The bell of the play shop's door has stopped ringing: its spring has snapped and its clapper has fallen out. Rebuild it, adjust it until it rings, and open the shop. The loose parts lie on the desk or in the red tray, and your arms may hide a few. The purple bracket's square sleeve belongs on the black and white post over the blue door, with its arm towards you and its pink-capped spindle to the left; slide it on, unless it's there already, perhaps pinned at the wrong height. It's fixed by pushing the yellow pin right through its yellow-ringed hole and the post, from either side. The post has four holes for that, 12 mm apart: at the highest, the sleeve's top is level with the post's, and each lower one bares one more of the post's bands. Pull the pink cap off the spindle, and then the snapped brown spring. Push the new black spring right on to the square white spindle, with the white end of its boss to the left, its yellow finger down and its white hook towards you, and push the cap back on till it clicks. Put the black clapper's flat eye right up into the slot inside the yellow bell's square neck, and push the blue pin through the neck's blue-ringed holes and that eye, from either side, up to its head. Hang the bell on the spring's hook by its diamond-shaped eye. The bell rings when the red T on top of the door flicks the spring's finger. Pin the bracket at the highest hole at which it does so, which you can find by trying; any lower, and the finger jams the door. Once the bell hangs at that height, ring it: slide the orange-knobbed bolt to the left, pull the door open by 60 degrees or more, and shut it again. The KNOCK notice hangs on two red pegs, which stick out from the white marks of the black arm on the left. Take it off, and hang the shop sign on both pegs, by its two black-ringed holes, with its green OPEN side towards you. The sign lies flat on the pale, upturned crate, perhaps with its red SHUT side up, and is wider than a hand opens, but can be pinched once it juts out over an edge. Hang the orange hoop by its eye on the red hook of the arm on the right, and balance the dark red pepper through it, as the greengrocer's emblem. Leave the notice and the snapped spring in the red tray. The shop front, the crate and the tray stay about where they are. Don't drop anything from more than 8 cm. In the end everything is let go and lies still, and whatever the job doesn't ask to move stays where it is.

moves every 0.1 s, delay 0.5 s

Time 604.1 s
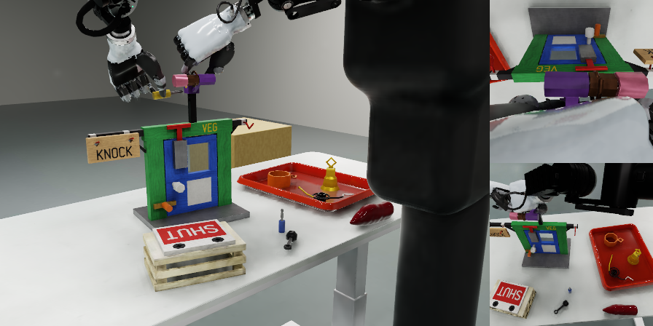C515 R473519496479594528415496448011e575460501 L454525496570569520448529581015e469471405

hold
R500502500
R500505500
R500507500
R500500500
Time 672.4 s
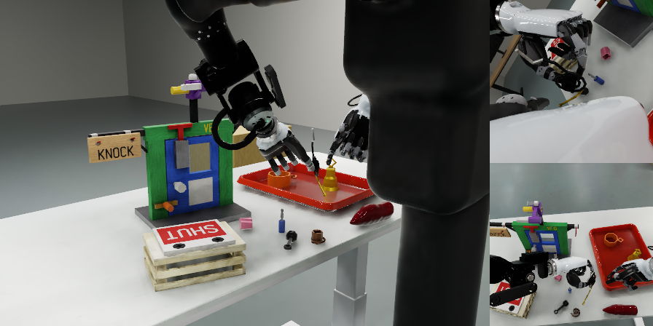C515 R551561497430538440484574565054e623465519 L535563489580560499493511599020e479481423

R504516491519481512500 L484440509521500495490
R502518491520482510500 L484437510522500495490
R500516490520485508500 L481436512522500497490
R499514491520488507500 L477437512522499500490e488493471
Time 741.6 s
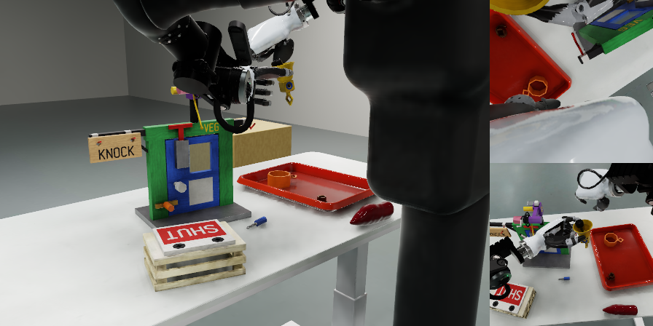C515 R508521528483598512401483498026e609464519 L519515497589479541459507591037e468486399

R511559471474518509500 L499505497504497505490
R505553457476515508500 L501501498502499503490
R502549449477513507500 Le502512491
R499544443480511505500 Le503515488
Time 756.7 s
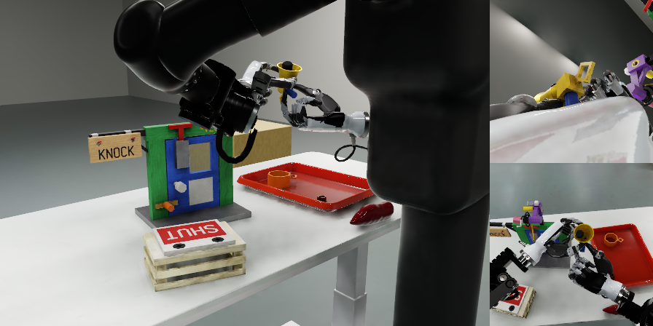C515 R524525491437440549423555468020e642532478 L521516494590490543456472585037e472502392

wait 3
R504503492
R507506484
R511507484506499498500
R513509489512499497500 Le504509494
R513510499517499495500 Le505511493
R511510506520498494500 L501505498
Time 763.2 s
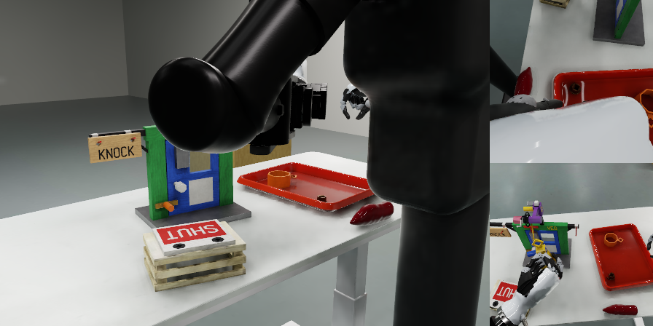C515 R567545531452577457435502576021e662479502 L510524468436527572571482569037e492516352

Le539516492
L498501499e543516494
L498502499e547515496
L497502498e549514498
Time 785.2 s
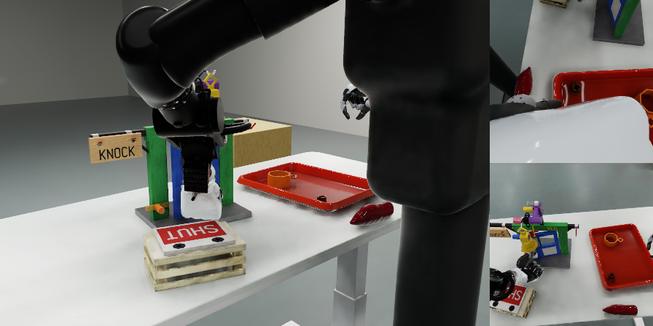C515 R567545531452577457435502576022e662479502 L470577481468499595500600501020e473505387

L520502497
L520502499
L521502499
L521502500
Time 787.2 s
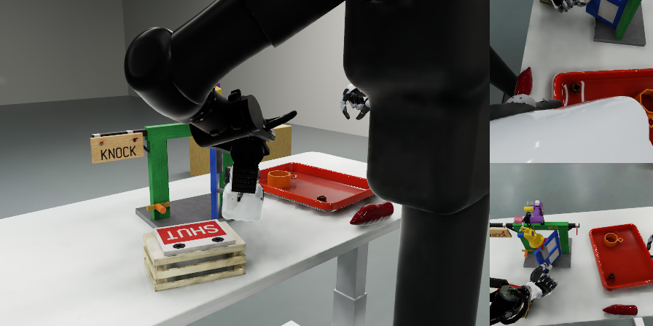C515 R567545531452577457435502576022e662479502 L491577479469500595501600500020e476511387

L504502500e504505498
L504502500
L504501500
L504501500
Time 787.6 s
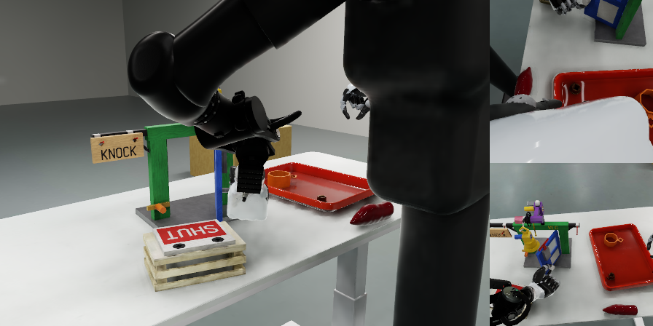C515 R567545531452577457435502576022e662479502 L493577480469499595501600501020e477512388

L505501500
L506503501
L506505501
L505504501
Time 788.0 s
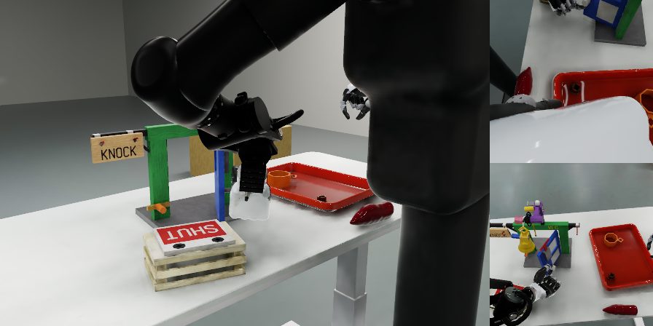C515 R567545531452577457435502576022e662479502 L494577480469500595501600501020e478513388

L502504499
L500503498
L499503498
L499503498
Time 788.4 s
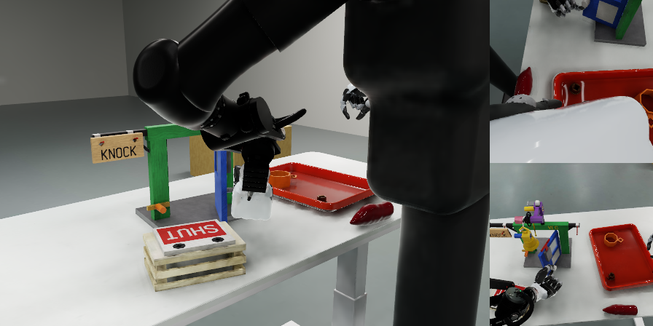C515 R567545531452577457435502576022e662479502 L495577481469500595501600501020e479514388

L500500500500500500500
hold
hold
hold
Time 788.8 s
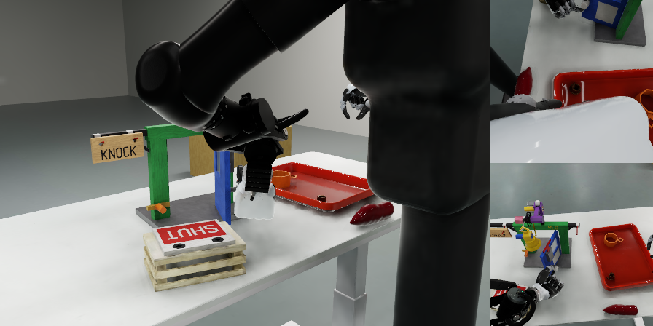C515 R567545531452577457435502576022e662479502 L496577481469499595502600501020e479514388

hold
hold
hold
hold
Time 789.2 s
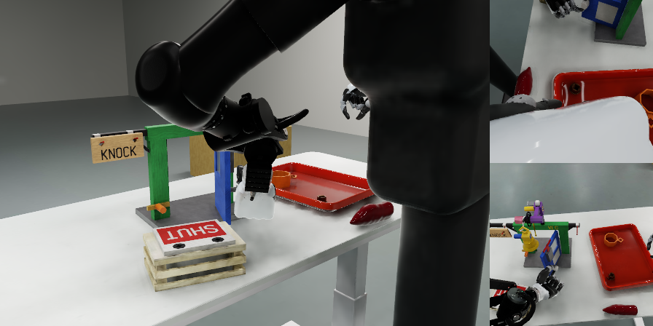C515 R567545531452577457435502576022e662479502 L496577481469499595502600501020e479514388

hold
hold
L496500498
L492500496
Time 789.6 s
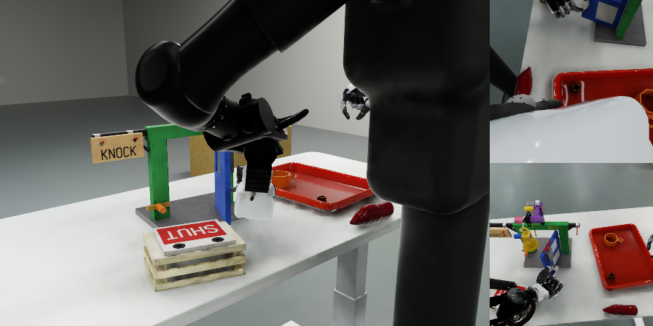C515 R567545531452577457435502576022e662479502 L496577481469499595502600501020e479514388

L487502495
L484504494
L485504495
L482503495
L479502494
L480501495
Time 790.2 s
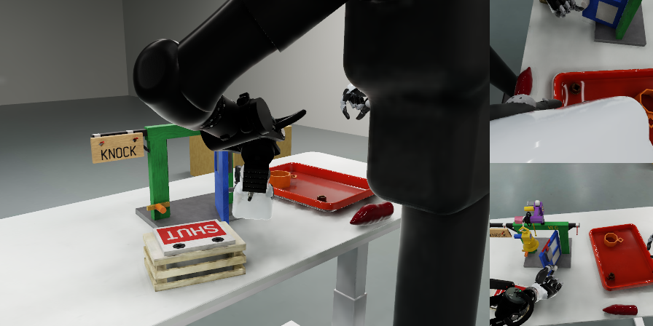C515 R567545531452577457435502576022e662479502 L495577481470499595502600501020e478513388

L479500496
L480500497
L482501497
L482502498
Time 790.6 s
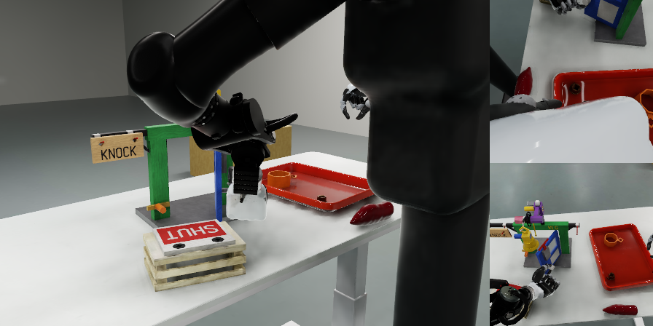C515 R567545531452577457435502576022e662479502 L492577480471499596503600502020e477511386

L480504499
L482503500
L484502500
L485501500
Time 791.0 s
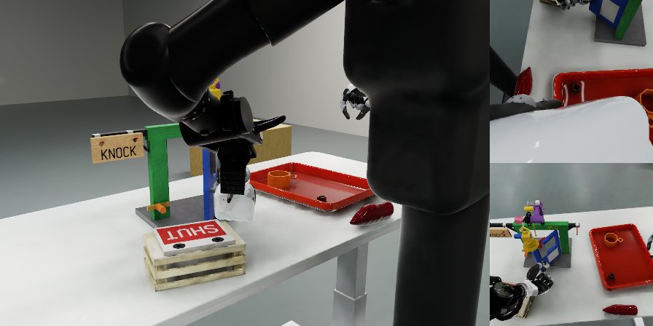C515 R567545531452577457435502576022e662479502 L486577479470499595503600501020e475509385

L486501500
L485500501
L484500502
L484500502
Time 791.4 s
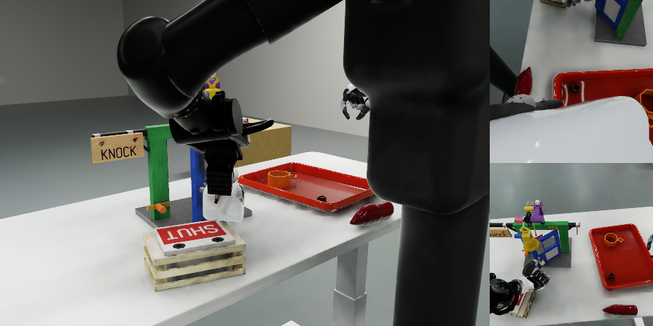C515 R567545531452577457435502576022e662479502 L480577479470499595502600502020e474508385

L488501501
L489501501
L488502502
L487502503
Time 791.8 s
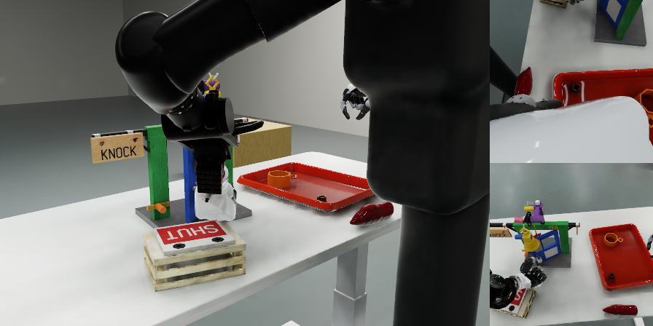C515 R567545531452577457435502576022e662479502 L476577480470499595503600502020e474506385

L489502502
L491501501
L492501501
L492501501
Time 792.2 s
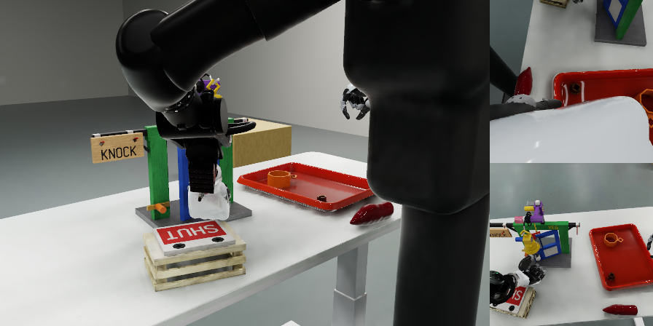C515 R567545531452577457435502576022e662479502 L473577481470499595503600502020e473506386

L492501501
L492501501
L492501501
L493501501
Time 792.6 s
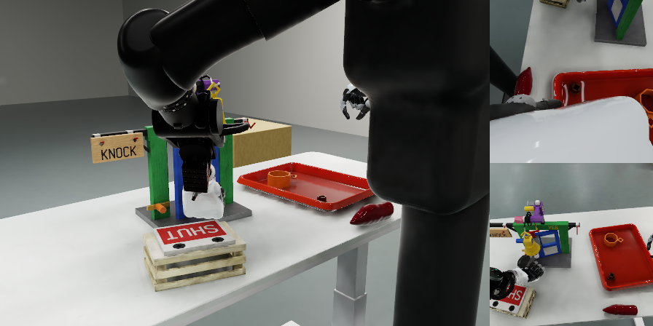C515 R567545531452577457435502576022e662479502 L471577482470499595502600502020e473505387

L493501501
L493501501
L493501501
L493501501
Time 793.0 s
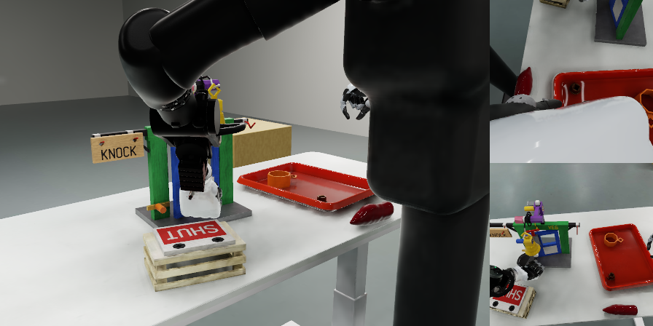C515 R567545531452577457435502576022e662479502 L469577483470499595502600502020e473505388

L494501501
L494501501
L494501501
L494501501
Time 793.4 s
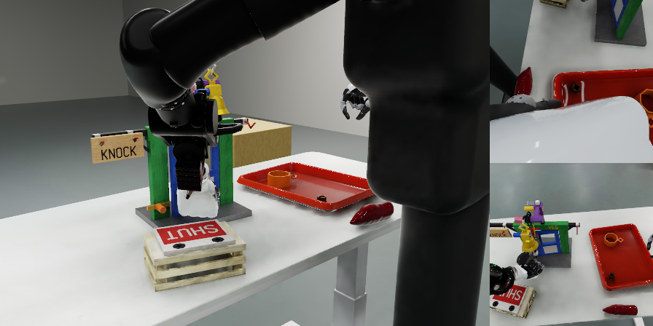C515 R567545531452577457435502576022e662479502 L468577484470499595502600502020e473505389

L494501501
L494500500
L495500499
L496501499
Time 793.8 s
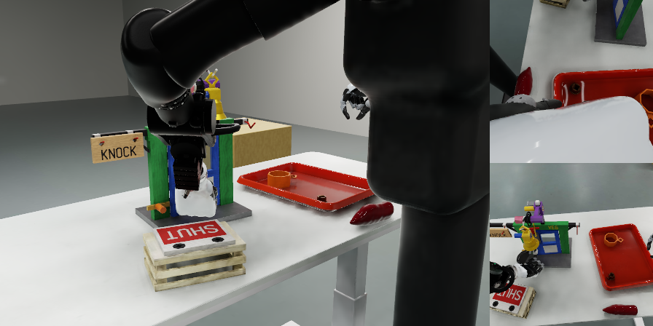C515 R567545531452577457435502576022e662479502 L467577485470499595502600502020e473505390

L496502499
L496502499
L500500500500500500500
hold
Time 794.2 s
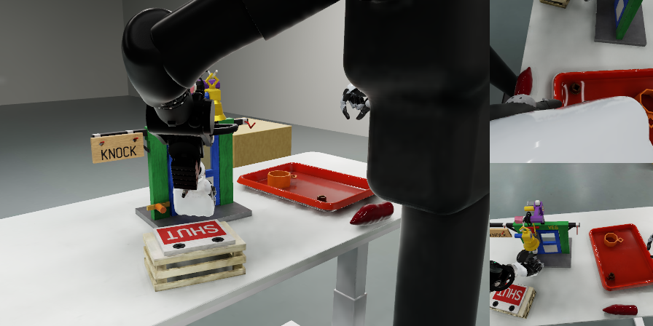C515 R567545531452577457435502576022e662479502 L466577486470499595502600502020e473505390

hold
hold
hold
hold
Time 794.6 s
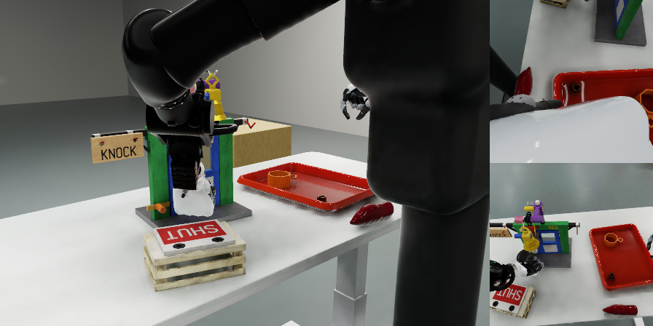C515 R567545531452577457435502576022e662479502 L466577486470499595502600502020e473505391

hold
hold
L499500501
L498500502
L497500503
L497500504
L497500504
L498500504
L500500500
L500500500
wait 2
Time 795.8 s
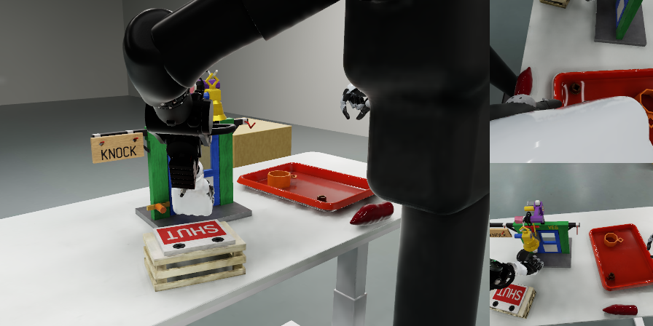C515 R567545531452577457435502576023e662479502 L465577487470499595502600502020e473505391

hold
L500500500500500500523
L500500500500500500523
L500500501500500500512
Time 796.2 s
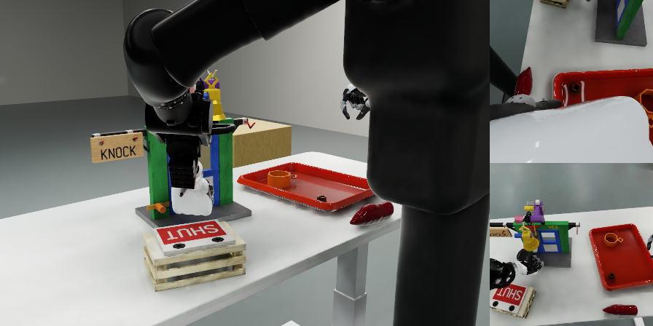C515 R567545531452577457435502576023e662479502 L465577487470499595502600501020e473505392

hold
hold
hold
hold
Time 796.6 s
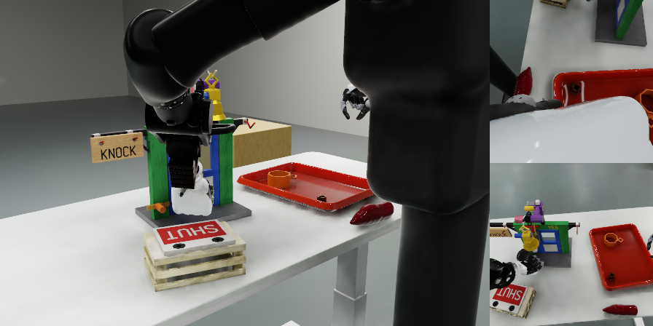C515 R567545531452577457435502576023e662479502 L465577487470499595502600501028e473505392

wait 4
L503500491
L505500483
L502500477500497496505
L500498476500495492505
L487483474496495489511
L475471471491496487510
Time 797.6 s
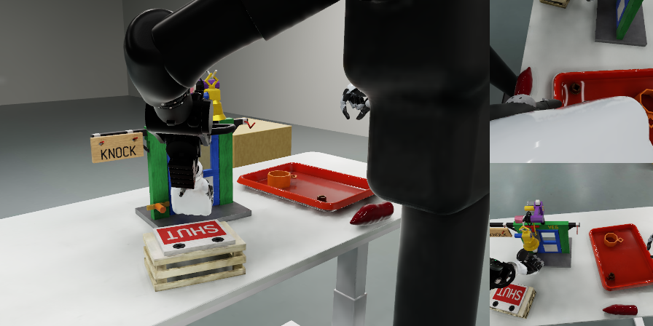C515 R567545531452577457435502576023e662479502 L465577487470499595502600502033e473505391

L463461463497501497515
L462461455503505506512
L454469455502501510517
L447470464502497510512
